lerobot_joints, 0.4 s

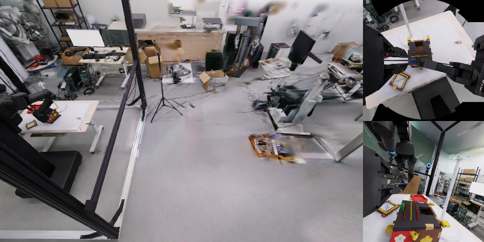R joints -75 -20 151 -130 160 -76 84, 290 11 224, 62 78 -7, 16 -21 -97, 14. L joints -53 44 -88 -142 -41 71 -81, 313 62 227, 16 -20 -97, -90 37 -23, 21. Camera -1253 -1711 1713, 67 -1 -74, -2 -100 0
{"right_j1.pos": -74.9, "right_j2.pos": -19.9, "right_j3.pos": 151.2, "right_j4.pos": -130.4, "right_j5.pos": 159.7, "right_j6.pos": -76.5, "right_j7.pos": 84.4, "right_grip.pos": 13, "left_j1.pos": -53.3, "left_j2.pos": 44.3, "left_j3.pos": -87.5, "left_j4.pos": -142.4, "left_j5.pos": -41.2, "left_j6.pos": 70.7, "left_j7.pos": -80.6, "left_grip.pos": 19}

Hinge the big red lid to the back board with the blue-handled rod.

{"right_j1.pos": -79.4, "right_j2.pos": -24.4, "right_j3.pos": 161.0, "right_j4.pos": -126.2, "right_j5.pos": 164.7, "right_j6.pos": -62.8, "right_j7.pos": 87.5, "right_grip.pos": 0, "left_j1.pos": -52.6, "left_j2.pos": 48.1, "left_j3.pos": -82.9, "left_j4.pos": -140.5, "left_j5.pos": -36.5, "left_j6.pos": 67.9, "left_j7.pos": -80.1, "left_grip.pos": 20}
